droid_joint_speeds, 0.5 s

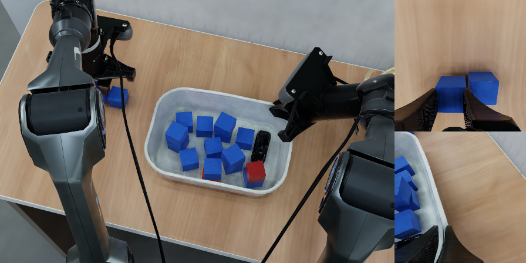R joints -10 111 -68 52 60 -105, 379 -51 68, 15 66 -73, 94 -33 -11, 10. L joints 20 114 -82 1 66 19, 347 298 44, -4 -2 -100, 4 -100 2, 29. Camera -115 -28 959, 41 11 -90, 26 -97 0

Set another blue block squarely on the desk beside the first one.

[0.00, 0.00, 0.00, 0.00, 0.00, 0.00, 0.95, 0.00, 0.00, 0.00, 0.00, 0.00, 0.00, 1.00]
